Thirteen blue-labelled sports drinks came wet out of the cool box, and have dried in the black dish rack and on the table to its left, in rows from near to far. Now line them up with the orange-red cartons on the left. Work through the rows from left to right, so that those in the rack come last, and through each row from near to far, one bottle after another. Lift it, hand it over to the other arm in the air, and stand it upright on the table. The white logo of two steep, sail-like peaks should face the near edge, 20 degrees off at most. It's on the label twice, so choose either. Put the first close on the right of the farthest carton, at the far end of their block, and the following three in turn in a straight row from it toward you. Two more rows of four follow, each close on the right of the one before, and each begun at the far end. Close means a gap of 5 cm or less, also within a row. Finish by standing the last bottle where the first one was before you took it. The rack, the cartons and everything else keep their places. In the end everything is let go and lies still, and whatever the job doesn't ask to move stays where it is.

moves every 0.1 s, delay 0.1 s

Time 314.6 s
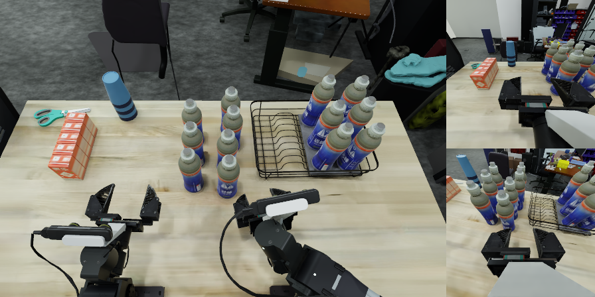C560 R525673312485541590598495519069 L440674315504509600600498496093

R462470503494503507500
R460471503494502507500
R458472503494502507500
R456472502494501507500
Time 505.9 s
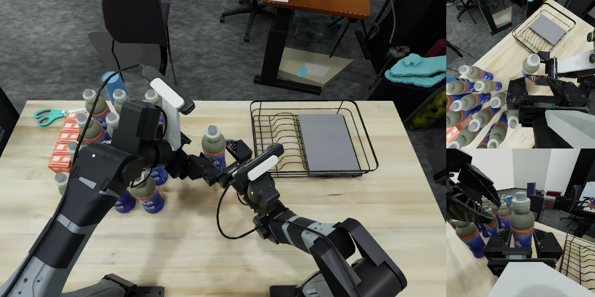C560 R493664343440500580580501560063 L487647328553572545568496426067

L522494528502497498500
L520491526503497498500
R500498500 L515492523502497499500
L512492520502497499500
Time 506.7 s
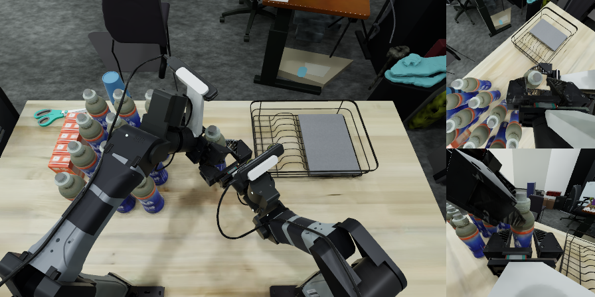C560 R493664343440500580580501560063 L496649337554572544568495426067

L503490509502498499492
L502491509502498499494
L501494507502498499460
L501497505501499500460
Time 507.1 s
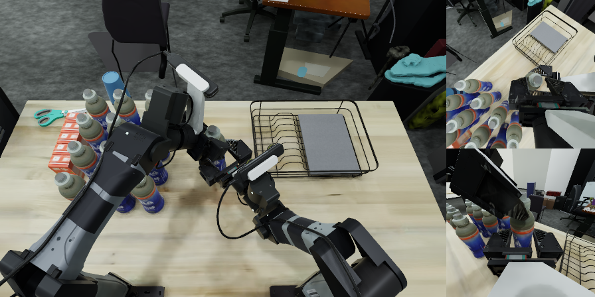C560 R493664343440500580580501560063 L496647339553571547569497427049

L503499500499501499461
L504499499499501499463
R500501499500500500530 L503498499500501499463
R500503499499500500530 L503497499500501498463
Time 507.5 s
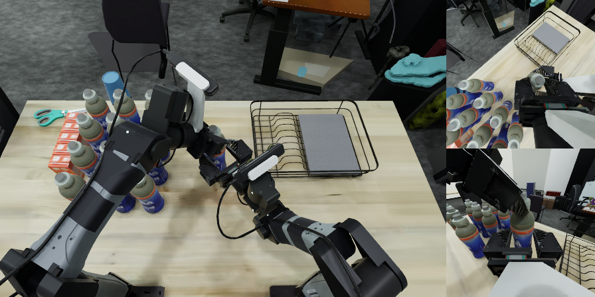C560 R493664344440499580580501560065 L496647340552571548569497428038

R505503492499500500524 L503497500
R509517487495500497500 L501488499503501497490
R515525478493500495500 L500481498505501497490
R520533472490500494500 L500480498505501497490
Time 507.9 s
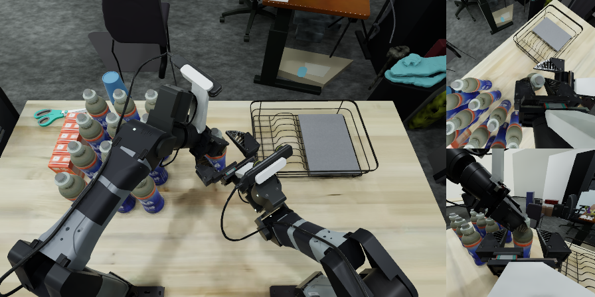C560 R495653341441489580580501560091 L497651340551574545570495428038

R522538470489500493500 L499487491505499497490
R523538470489500493500 L498494484505497497490
R522537470489499493500 L487502479505494497490
R522536471489499493500 L474503477505491497490
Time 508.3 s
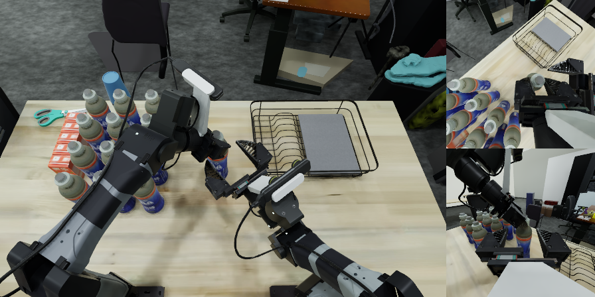C560 R502650330440489579580501560091 L498654338551573545570494429038

R522535472490500494500 L461497485506489497490
R522531476491501495500 L457492494507488498490
R515537485489501494500 L464488500507490498490
R512541490488500493500 L468489504507492499490
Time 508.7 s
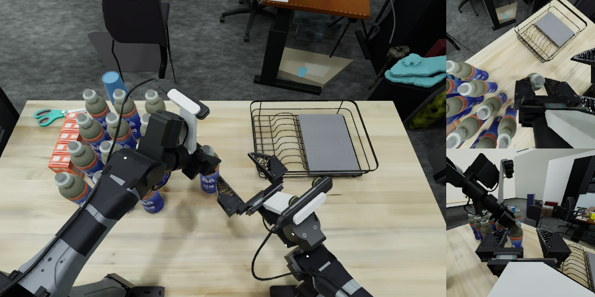C560 R509646320440487579579500561092 L490658332549573548575493434038

R511542491488500493500 L472492503506494499490
R510543492488500493500 L474494502506495499490
R508542493488500494500 L477494501506496499490
R504543499488500494500 L484490500506498499490
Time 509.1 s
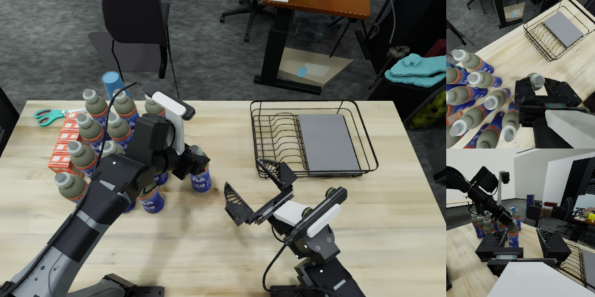C560 R514644314440486579579500561092 L483660333545573552580494440038

R502546502487500493500 L489489500506499499490
R502547502487500493500 L492490500506500499490
R503544501487501493500 L493493500506500499490
R504543501488501493500 L492494500506500499490
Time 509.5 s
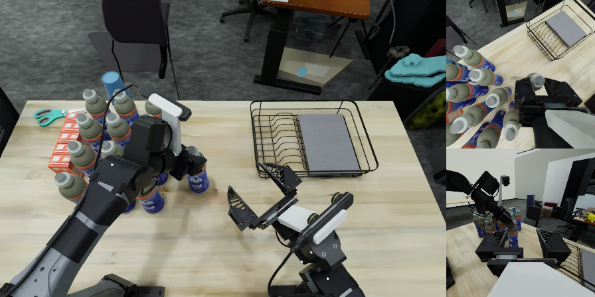C560 R515643312439487578579500561092 L482662333544573552581494441038

R504543502488501493500 L492494500506500499490
R503541503489501494500 L492493500506500499490
R501542505488500494500 L492490500506500499490
R499544507488500494500 L492487500506500499490
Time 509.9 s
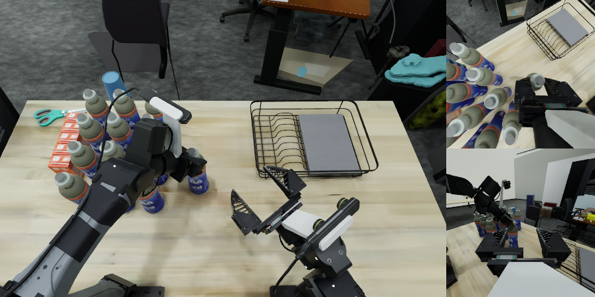C560 R517643309440486579579499561092 L482664333544573552581493441038

R498545509487500493500 L493486500506500499490
R497545509487500493500 L493486500506500499490
R498544509487500493500 L493486500506500499490
R498544509487501494500 L493486500506500499490
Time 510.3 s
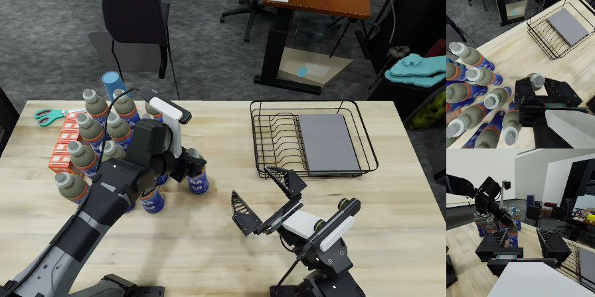C560 R517644309440487579579499561092 L481664333544573552581493441038

R498538507490500495500 L494487500506501500490
R498526505493500496500 L497492500504501500490
R499513502496500498500 L499498500
R500504501 L500502500
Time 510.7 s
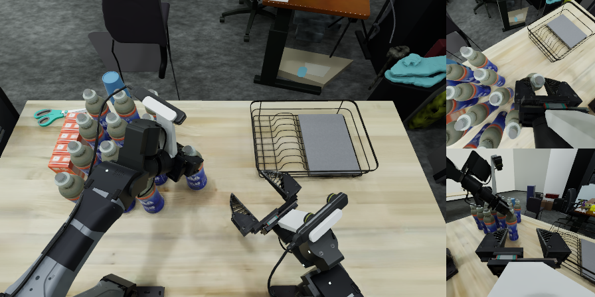C560 R517653311439498579579501561092 L480661333544570556581496441038

L500503500
hold
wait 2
L497500501
L494500501
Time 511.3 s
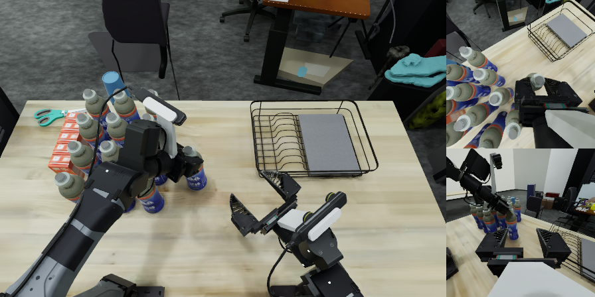C560 R517654311439498579579501561092 L480661333545570556580496441038

L495500501
L498500500
hold
L501501498
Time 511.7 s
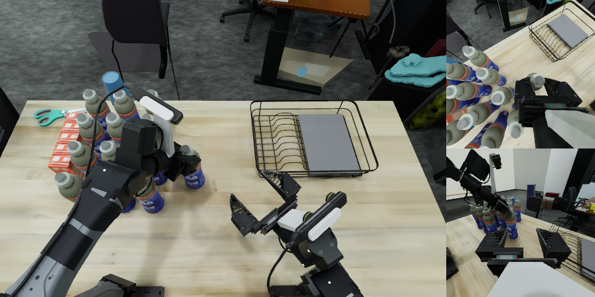C560 R517654311439499579579501561092 L478661334544570556581496441038

L501505499499501501490
L501509501498501502490
L502512502497501502490
L502515503496501503490
L502517503495501503490
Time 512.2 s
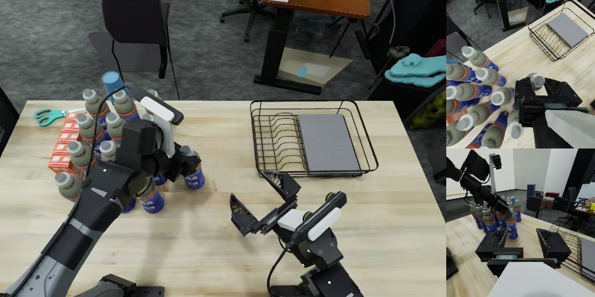C560 R517654311439499579579501561092 L478662333544570556580497440038

L502517503495501503490
L502513502497501502490
L501510502497501502490
L501510500497501502531
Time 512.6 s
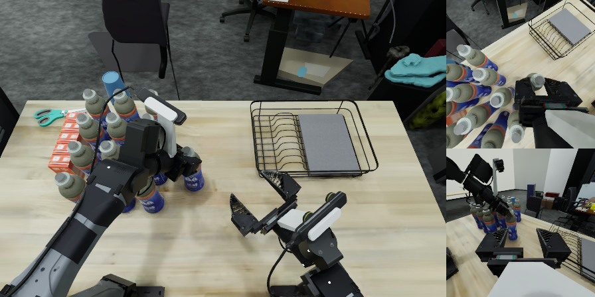C560 R517654311439499579579501561092 L478664334544572554580497440038

L501511500497500502531
L501511499497500501525
L499514498495499502500
L493510492495499503500
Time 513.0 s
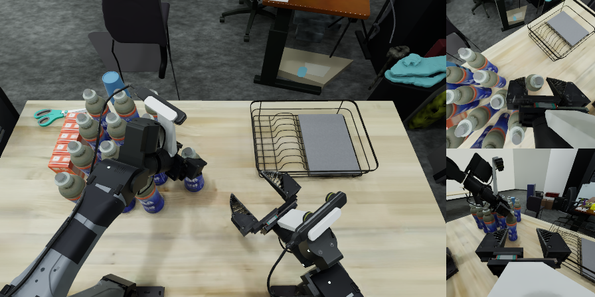C560 R517654311439499579579501561092 L479663335545570555579497439067

L488506486494499503500
L482499479494499503500
L479494476495499503500
L479492474496499503500
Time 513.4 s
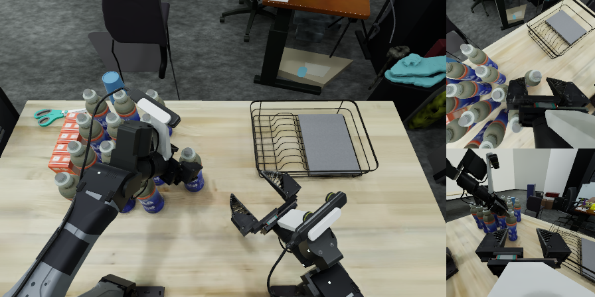C560 R517654311439499579579501561092 L476660330545571554579496439067

L480491473497500503500
L480494471497500503500
L481497473496500503500
L486502481496500503500
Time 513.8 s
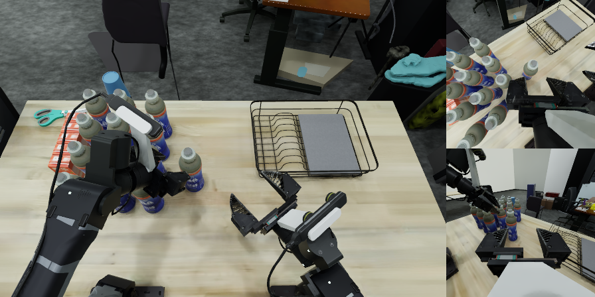C560 R517654311439499579579501561092 L469654320545571555579497439067

L489505484495500502500
L489508484494500503500
L489508484494500503500
L490507487495500503500
